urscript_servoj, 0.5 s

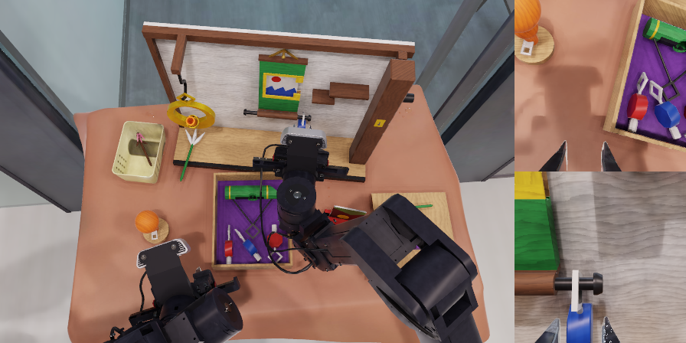R joints 37 134 59 69 45 6, 487 -93 88, 98 -14 -13, -15 -99 -2, 28. L joints -59 82 38 -24 -35 -70, 226 108 97, 61 3 -79, 26 -95 16, 21. Camera 126 -3 813, 37 0 -93, -3 -100 -1
servoj([0.6443, 2.3437, 1.0251, 1.2126, 0.7841, 0.1105]) # right
rq_move(172) # right
servoj([-1.0323, 1.4278, 0.6603, -0.4134, -0.6079, -1.2303]) # left
rq_move(192) # left

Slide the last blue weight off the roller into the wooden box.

servoj([0.6282, 2.3435, 1.0532, 1.1602, 0.7538, 0.1221]) # right
rq_move(255) # right
rq_move(194) # left
